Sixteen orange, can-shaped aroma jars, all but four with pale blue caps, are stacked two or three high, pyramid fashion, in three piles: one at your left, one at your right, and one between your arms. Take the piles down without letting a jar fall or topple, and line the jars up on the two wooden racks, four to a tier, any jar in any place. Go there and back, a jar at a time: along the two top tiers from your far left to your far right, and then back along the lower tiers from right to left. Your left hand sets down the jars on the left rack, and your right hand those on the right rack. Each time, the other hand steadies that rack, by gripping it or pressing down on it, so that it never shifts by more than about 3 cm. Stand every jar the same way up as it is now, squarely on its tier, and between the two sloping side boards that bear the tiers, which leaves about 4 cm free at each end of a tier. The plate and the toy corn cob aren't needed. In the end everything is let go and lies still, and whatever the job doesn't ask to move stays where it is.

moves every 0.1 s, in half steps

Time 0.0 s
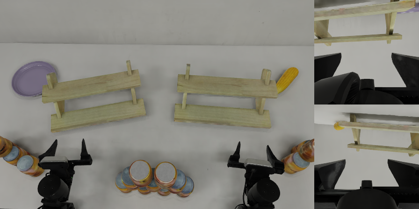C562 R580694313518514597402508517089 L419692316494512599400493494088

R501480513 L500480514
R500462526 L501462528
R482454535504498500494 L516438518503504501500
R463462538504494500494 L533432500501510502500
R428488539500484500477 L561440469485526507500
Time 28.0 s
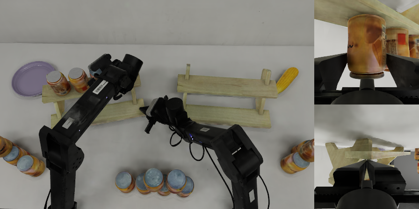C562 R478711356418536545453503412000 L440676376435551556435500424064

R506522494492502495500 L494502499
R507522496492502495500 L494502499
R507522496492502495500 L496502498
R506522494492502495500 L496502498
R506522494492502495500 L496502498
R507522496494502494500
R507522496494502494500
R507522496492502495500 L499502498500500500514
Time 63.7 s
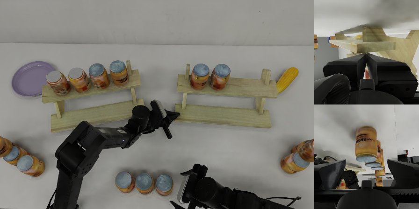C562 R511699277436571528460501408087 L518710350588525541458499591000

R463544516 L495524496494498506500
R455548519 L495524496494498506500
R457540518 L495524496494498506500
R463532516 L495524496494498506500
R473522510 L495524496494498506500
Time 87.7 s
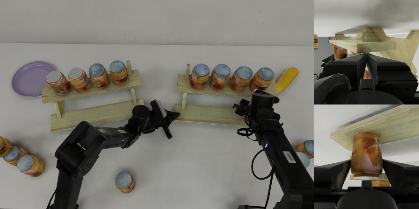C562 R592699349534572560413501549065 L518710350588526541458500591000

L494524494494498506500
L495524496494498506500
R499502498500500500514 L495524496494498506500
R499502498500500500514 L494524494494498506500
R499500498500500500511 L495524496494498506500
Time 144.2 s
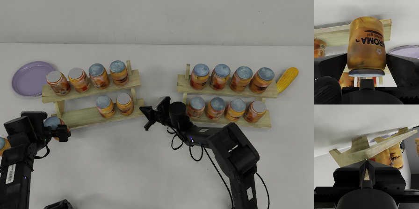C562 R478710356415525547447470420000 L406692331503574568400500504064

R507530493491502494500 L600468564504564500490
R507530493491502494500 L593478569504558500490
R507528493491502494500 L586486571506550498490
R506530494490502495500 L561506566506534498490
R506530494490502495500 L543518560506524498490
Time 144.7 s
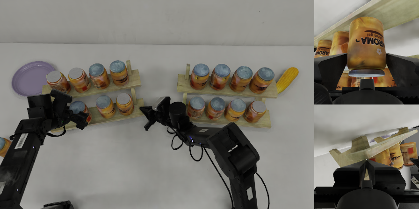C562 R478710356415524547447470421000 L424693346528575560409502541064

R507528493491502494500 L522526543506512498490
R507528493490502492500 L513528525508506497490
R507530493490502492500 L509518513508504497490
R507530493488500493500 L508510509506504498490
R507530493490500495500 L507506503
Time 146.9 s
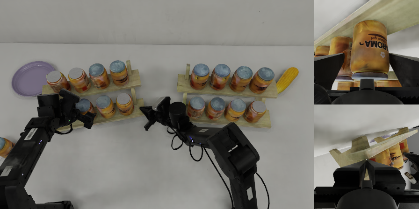C562 R478710356415525547447470421000 L427700350532573560411501545077

R507530493490500495500 L496494505
R505528492491500494500 L496496505
R505528492490502492500 L493476497
R506530494488502493500 L492456488
R507530493488502493500 L483434477
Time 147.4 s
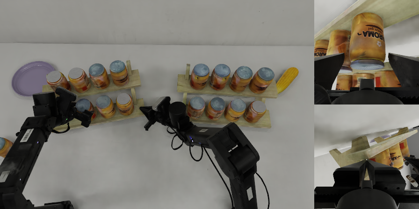C562 R478710356415525547447470421000 L425693349531572562410500544077

R507530493491502494500 L477428467
R506530494491502494500 L446436452497482499500
R506528494491502494500 L419448440496466500500
R507530493490500495500 L404464438496452500506
R507530493490500495500 L403472441496444500506
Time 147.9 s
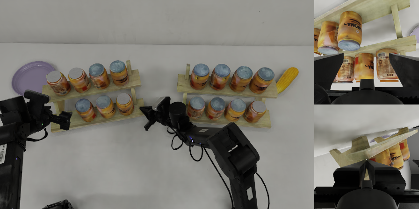C562 R478710356415525547447470421000 L411679339518571568404499527079

R505528492490500495500 L407490443496440498505
R505528492490500495500 L408502445496440498500
R505528492490500495500 L409516446496438498500
R505530492490500495500 L411520450498438501500
R505530492490500495500 L409526451500438500500
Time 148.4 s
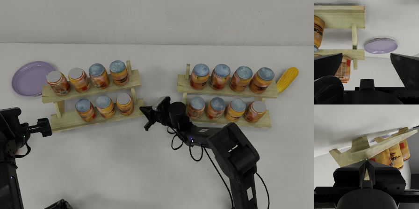C562 R478710356415524547447470420000 L389680326485572567402500478084

R505528492491500494500 L408528452501436502500
R505528492490502492500 L406536449501436502500
R505530492490502492500 L401542445501436502500
R507530493490502492500 L403546445501444502500
R507530493491502494500 L408544449502452503500
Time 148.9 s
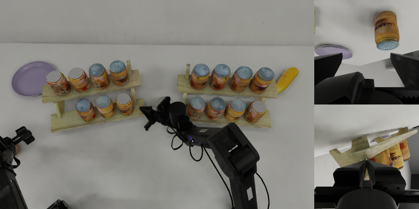C562 R478710356415525547447470421000 L365691312453573550427500432084

R507530493491502494500 L429536462502470503500
R506528494490500495500 L445526473502484503500
R506530494490500495500 L469510489502494503500
R505530492488500493500 L489500498
R505528492488500493500 L497496502
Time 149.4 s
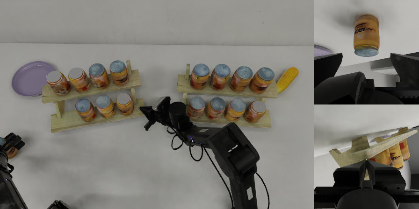C562 R478710356415525547447470420000 L357696307447572545436501424084

R506530494490502492500
R507530493491502494500
R507530493491502494500
R506528494491502494500
R506528494491500494500
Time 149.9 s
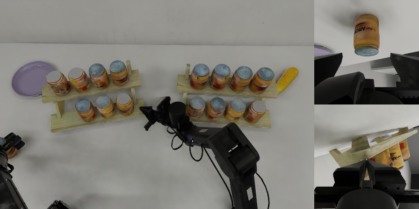C562 R478710356415525547447470421000 L356696307447572545435500424084

R507530493491502494500
R506530494491500494500
R506528494491500494500
R505528492490500495500
R505530492490502495500
R505528492491502494500 L491514508
R507530493491502494500 L481530515
R507530493490502492500 L470544524
R506528494488500493500 L464548533
R507530493488500493500 L466542529
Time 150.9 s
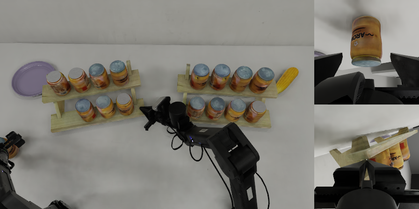C562 R478710356415525547447470421000 L351705312448573545435500424084

R507530493491500494500 L471534525
R505528492491502494500 L479522518
R505528492491500494500 L484514512
R507530493491502494500 L493504507501500502460
R507530493491502494500 L498500504500500500460
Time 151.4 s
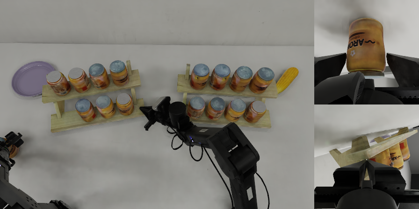C562 R478710356415525547447470421000 L347711315448573545435500424070

R506528494491502494500 L498498501500500500474
R506528494490500495500 L498498501500500500480
R507530493490500495500 L498498501500500500480
R505528492491500494500 L498498501500500500480
R504528491491500494500 L504482500
R505530492491500494500 L510468496
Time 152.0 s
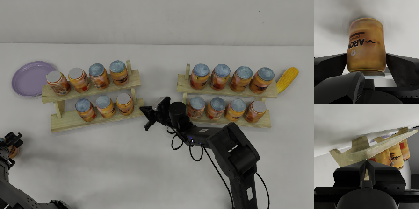C562 R478710356415525547447470421000 L348710315449574544435500424064

R506530494491502494500 L532446506501510502490
R506528494491500494500 L553432516504520502490
R507528493491502494500 L579440530503540501490
R506530494488500493500 L594454540503554501490
R506528494491500494500 L596466543502562499490
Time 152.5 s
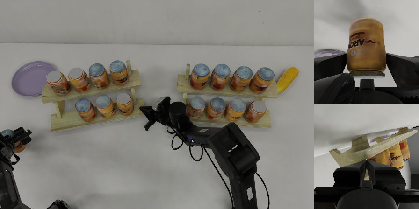C562 R478710356415525547447470420000 L364698320462574556417500444064

R506530491491502494500 L589470543503564501490
R506530491491502494500 L583470542503564501490
R506528494491502494500 L582472540504564502490
R506528494488500493500 L585470541506566501490
R507530493488500493500 L587472540504566500490
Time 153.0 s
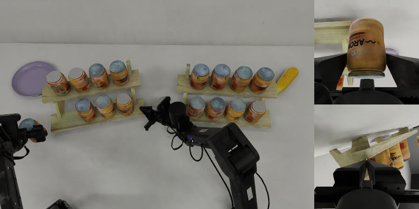C562 R478710356415525547447470421000 L384693328494574567400500491064

R506530491490500495500 L591472542504566500490
R505528492491502494500 L595472544504564500490
R505528492491500494500 L593480552505560497490
R507530493491502494500 L591488561505556497490
R507530493491502494500 L568508559505540497490
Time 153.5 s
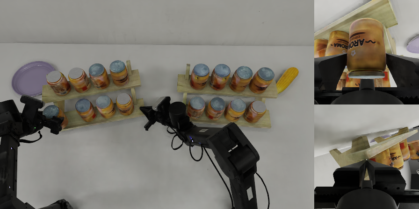C562 R478710356415525547447470421000 L403691340525574562407500536064

R506528494491500494500 L549522554505528497490
R506528494490500495500 L524530537505514497490
R505530492488500493500 L512528523508506497490
R505528492490500495500 L508520512507504496490
R505530492491500494500 L507514507504502495490
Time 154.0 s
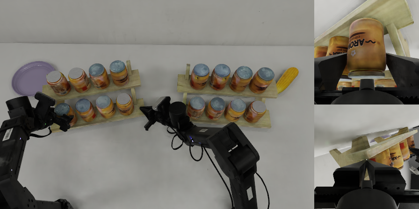C562 R478710356415525547447470420000 L407699346529574560410500544064

R507528493491502494500 L508500505505502497490
R507528493491502494500 L507500503
R506530494491502494500 L507500500
R506528494491500494500 L507500500
R507528493490500495500 L506500498
R505530492488500493500 L506500498
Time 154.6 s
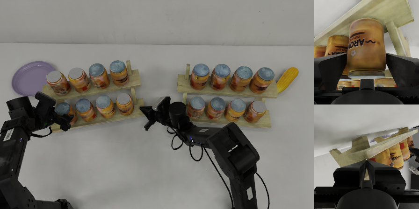C562 R478710356415524547447470421000 L407699347529573562410499544064

R504530491488500493500 L506500498
R505530492491500494500 L506500498
R507530493491502494500 L504500500
R506528494491502494500
R506528494491502494500
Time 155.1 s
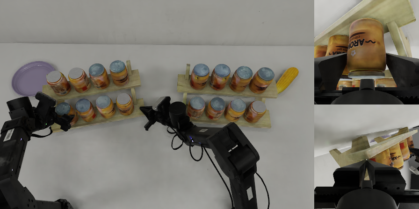C562 R478710356415524547447470420000 L408699347530573562410500544064

R507530493491502494500
R507530493491502494500
R506528494490502495500
R506528494488500493500
R507530493488500493500
R506530491490500492500
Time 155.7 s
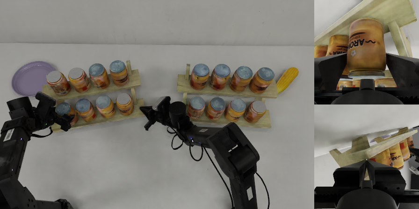C562 R478710356415525547447470421000 L408699347531573562410500545064

R505528492491502494500
R505530492491502494500
R507530493491502494500 L500500500500500500514
R507528493491502494500 L500500500500500500514
R506528494490500495500 L500500500500500500510
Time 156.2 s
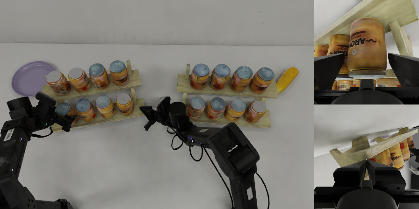C562 R478710356415525547447470421000 L408699347532572562411501545076

R507530493490500495500 L497500499
R505530492490500495500
R504528491490500495500
R504528491490500495500
R505530492488500493500
R505528492488500493500
R506530491488502493500 L496480493
R507530493491502494500 L492462488
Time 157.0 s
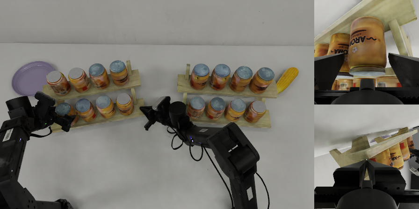C562 R478710356415525547447470421000 L408698346531573561411501545077

R507530493491502494500 L489432479
R507528493491500494500 L491414470501498497500
R509498480490500495500 L500416467511488495510
R511470465490500495500 L506430465519478493510
R513434454493500497533 L521462465520474490506
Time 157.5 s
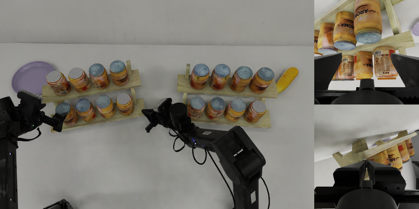C562 R480710351418533546444467424005 L407678339525566571406498535086

R513398454501498502533 L530488465518474491500
R516372469510500508540 L528506473511484495500
R519366478514500510540 L520512483506490498500
R522400472511500510540 L509508492
R525430465511500510530
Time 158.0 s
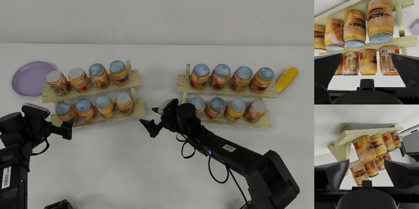C562 R486694340418536544444466424078 L413679333520560577404498526087

R523470462511500510515
R520488464514500510505
R511484476516500511500
R504468491519500514500
R496454505520500516500
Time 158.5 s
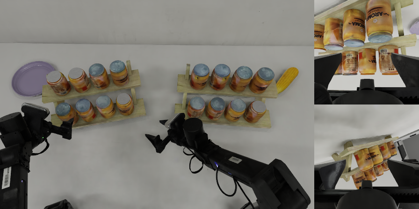C562 R492702330419539543443465425087 L412679333519560578403498526087

R491446513519500514500
R490444514517500513500
R490446514516500514500
R491448513516498514500
R491446513516500514500
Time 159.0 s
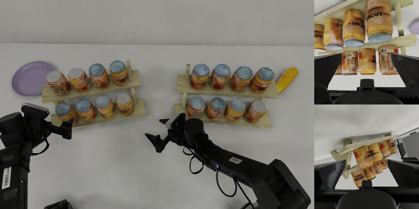C562 R491699331418535545444466424087 L412679333519560578403498526087

R493458512513500509500
R496476505508500505500
R498490501
R498496501
R498496501
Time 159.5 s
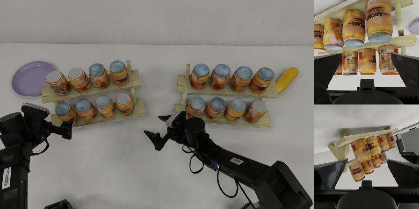C562 R491695332417530546445468423087 L412679333519560578403498526087

hold
hold
hold
hold
hold
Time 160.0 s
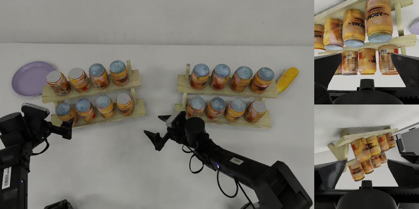C562 R490695332417530546445468423087 L412679333519560578403498526087

hold
hold
hold
hold
hold
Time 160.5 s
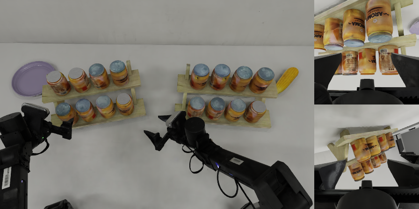C562 R490695332417530546445468423087 L412679333519560578403498526087

hold
hold
hold
hold
hold
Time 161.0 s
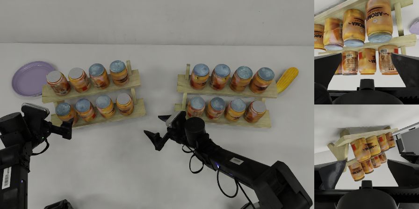C562 R490695332417530546445468423087 L412679333519560578403498526087

done
